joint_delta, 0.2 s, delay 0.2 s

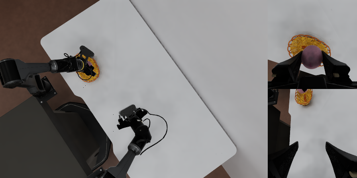R joints 20 103 -62 42 50 -92, 298 -72 129, -9 54 -84, 99 -7 -14, 77. L joints -13 85 -37 13 34 -46, 255 264 90, 20 11 -97, 36 -93 -3, 56. Camera 328 -88 1299, 6 9 -99, 83 -55 0

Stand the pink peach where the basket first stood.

R500500500500500500501 L499490489490511511492
